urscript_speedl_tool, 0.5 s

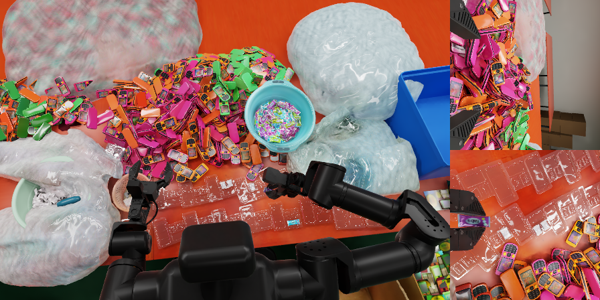R 165 1114 310, -34 93 12, 27 -3 96, 19. L -301 1048 422, 5 26 96, 100 1 -5, 108. Camera 1261, -2 92 40, 100 2 0

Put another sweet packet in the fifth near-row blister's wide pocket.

speedl(in_tool([-0.052, -0.188, 0.127, 0.30, 0.00, -0.84]), a=5) # right
rq_move(255) # right
speedl(in_tool([0.000, 0.000, 0.000, 0.00, 0.00, 0.00]), a=5) # left
rq_move(0) # left
